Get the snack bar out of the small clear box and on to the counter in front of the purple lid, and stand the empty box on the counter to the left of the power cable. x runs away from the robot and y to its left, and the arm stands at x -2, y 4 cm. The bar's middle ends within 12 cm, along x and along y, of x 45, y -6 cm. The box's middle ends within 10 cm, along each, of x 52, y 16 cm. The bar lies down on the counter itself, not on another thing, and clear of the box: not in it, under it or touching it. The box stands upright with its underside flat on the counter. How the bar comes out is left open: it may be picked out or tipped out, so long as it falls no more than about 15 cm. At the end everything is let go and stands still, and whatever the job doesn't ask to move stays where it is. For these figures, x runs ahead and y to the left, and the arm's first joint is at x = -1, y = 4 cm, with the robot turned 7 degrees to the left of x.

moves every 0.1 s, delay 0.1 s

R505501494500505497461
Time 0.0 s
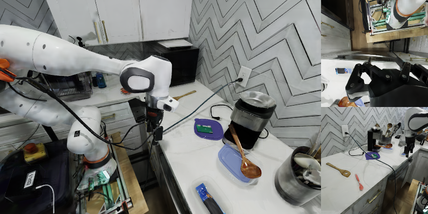C536 R486618349486597482464512593088e378530344

R510501487500510495461
R517502478500517491464
R522503471501522489474
R525504466500524488484
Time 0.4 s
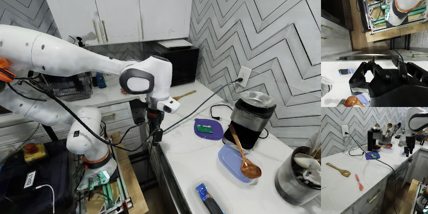C536 R489618345490598485477512596055e379529345

R525505464500525487494
R526505464499525487500
R525505464499525487500
R524505464499526487500
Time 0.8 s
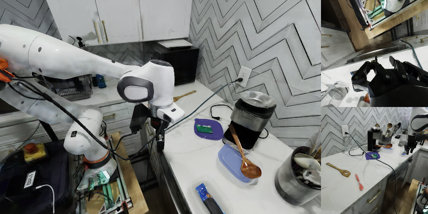C536 R497619336499599488503512599048e380528349

R524505464499526487500
R524506464498526487500
R524506464498525488500
R523506464499525488500
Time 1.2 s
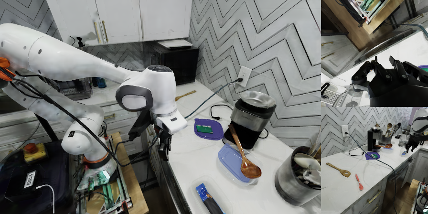C536 R504620327509599488529509595048e383527351

R523506464499525488500
R523505463499526488500
R524505463499526488500
R524504463499526488500
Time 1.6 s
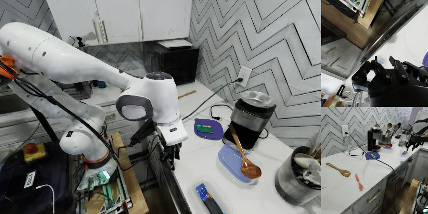C536 R512621318518597486553503585048e388525353

R524504463498525488500
R525503462498525488500
R525502462498525488500
R525502463499525488500
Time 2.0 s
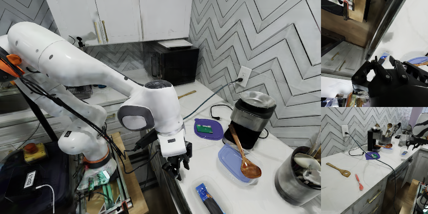C536 R518622309526595481573494568048e394523355

R524502466499523489500
R520502472498519492500
R517501476498516494500
R515500479498514494500
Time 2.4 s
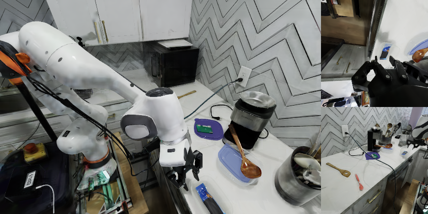C536 R524623302530592476584486552048e401522355

R513499481498512495500
R511499482498510495500
R510499484498509496500
R507499488498506497500
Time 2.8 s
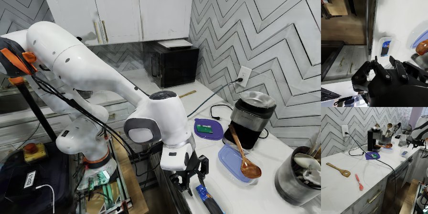C536 R527623298532591473588481543048e405521355

R507499488498506497500
R507499488498506497500
R508499487498507497500
R507499488498506497500
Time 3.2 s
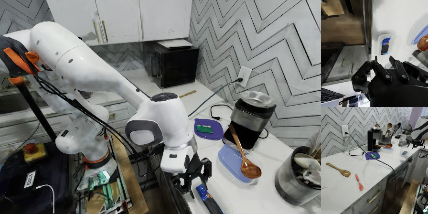C536 R529623296533590471590479538048e407521355

R506499491498504498500
R504499493
R503499494
R502498494
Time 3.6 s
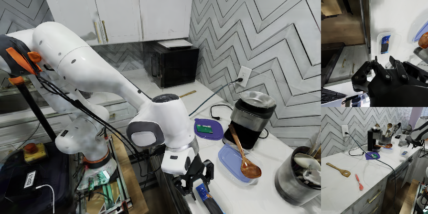C536 R529624295533590471591478536048e408521355

R502498494
R502499495
R501499497
hold
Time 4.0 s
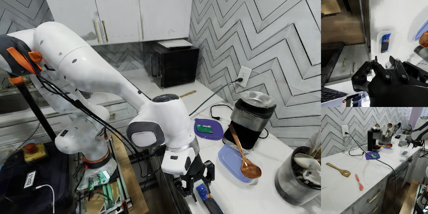C536 R530623294534589469591478536048e409521355

hold
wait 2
R498507503
R495513505
R493522508500501500500
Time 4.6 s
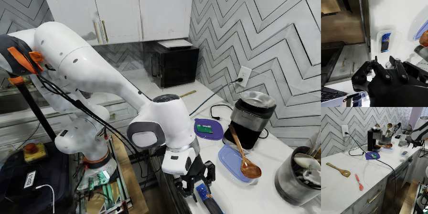C536 R530624294534589468591478536048e410521355

R490528510501502500500
R490530510
R492527509
R494519506
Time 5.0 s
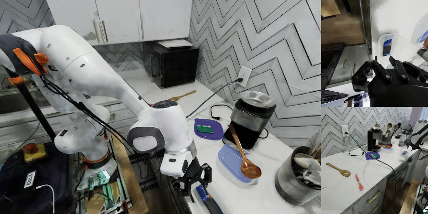C536 R529632296533589468592478534048e413521355

R495516504
R495514503
R495514503
R495513503
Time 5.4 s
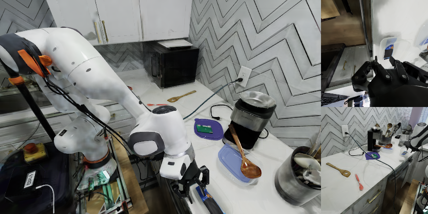C536 R528636296533589468592478534048e415521355

R496509503
R496509503
R496509503
R495510503
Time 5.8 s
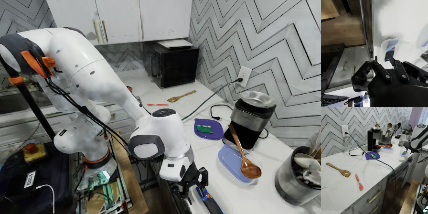C536 R528638297533589468592478534048e417521354

R495509503
R496506503
R496503502
R496501502500500500460
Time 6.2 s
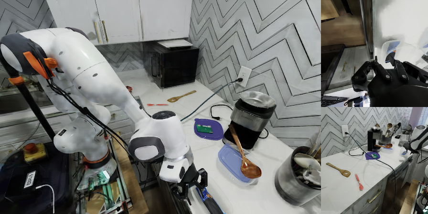C536 R528640297533589468592478534048e419521354

R496501502500500500460
R496501502500500500460
R496501502500500500466
R497500501500500500475
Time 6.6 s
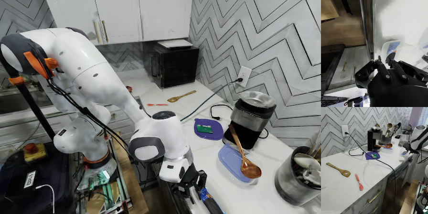C536 R528641297533589468592479534015e419521354

R497499501500500500485
R498498501500500500494
R498498501500500500495
R498498501500500500495
R498498501
R499498500
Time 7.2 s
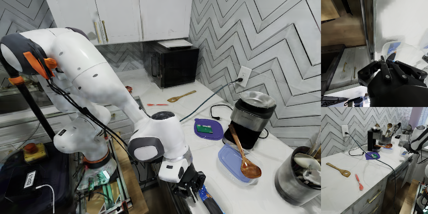C536 R527641297533589468592478534006e418521354

hold
hold
hold
hold
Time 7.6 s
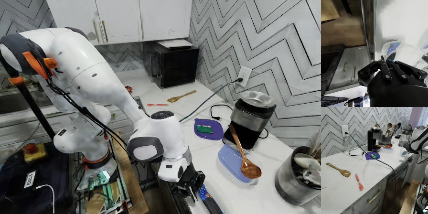C536 R527641298533589468592478534006e417521354

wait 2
R500491500
R500482500
R499470502503500502495
R498461506506500503495
R497457514513499506495
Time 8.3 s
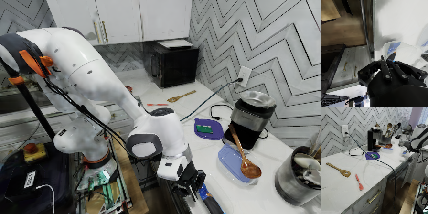C536 R526635297532590469592478532006e413521355

R496458521519498508495
R494462530524497510495
R493466537526496510495
R493472542526496510495
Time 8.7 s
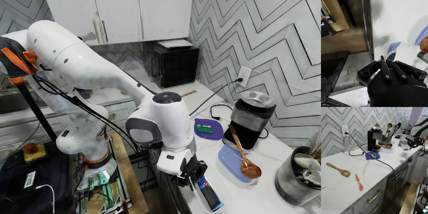C536 R523623303523596488594481527006e404521355

R492475545525496510495
R496483535519496508495
R496486537519496508495
R495489541520497508495
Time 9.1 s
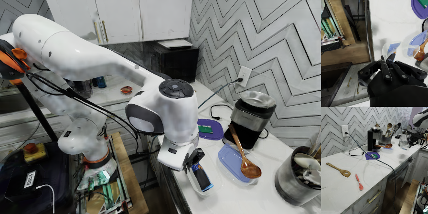C536 R519617315514599508595484526006e401522353

R497491535517497507495
R497492537518497507495
R497494541520497508495
R499496535518498507495
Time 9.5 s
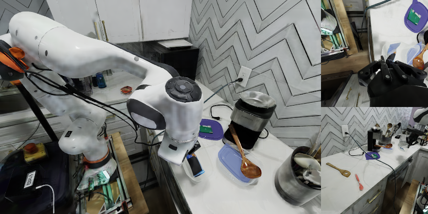C536 R515614326507596526596487524006e402522352

R501497537519498508495
R503498541520497509495
R505499534517497508495
R507500537518498509495
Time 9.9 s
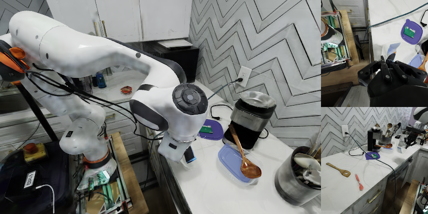C536 R512613338499591542597490524006e404522350

R508500541521498510495
R509500533517498508495
R511502534519498509495
R511502538521498510495
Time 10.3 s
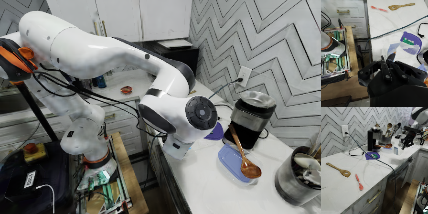C536 R511613349491582557597494524006e410521349

R512504542524499511495
R514507541524499512495
R514507528517499509495
R515508524517499509495
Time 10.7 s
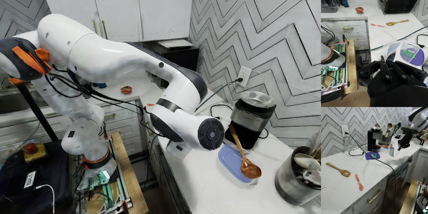C536 R511614362483566573597499523006e420521349

R514506522517499508495
R514505521517499508495
R514506518516499508495
R514506515515500508495
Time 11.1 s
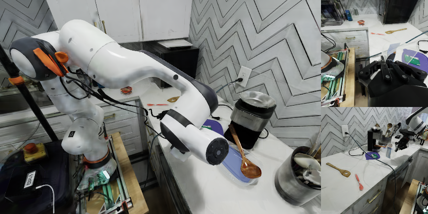C536 R512616368478553582597503524006e429523349

R513506512514500508495
R513505510513500507495
R513505508516500508495
R513505507518500509495
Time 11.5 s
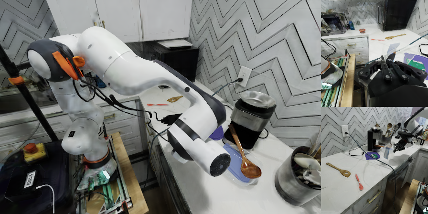C536 R513616372475540588597507525006e438525349

R513506504516500508495
R513508501515500507495
R512507499514500507495
R512505498511500505495
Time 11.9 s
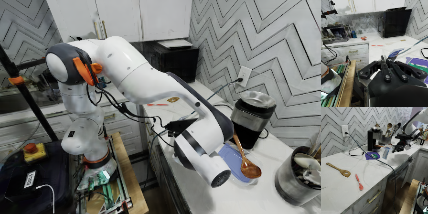C536 R513617375472524593596510526006e447528349

R511504497507500504495
R510504498504500502495
R510502498
R509501499
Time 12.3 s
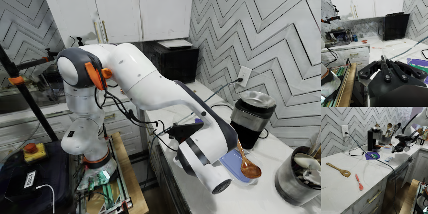C536 R514618374471520594596511527006e452531349

R509502499
R507503499
R505504499
R502503499
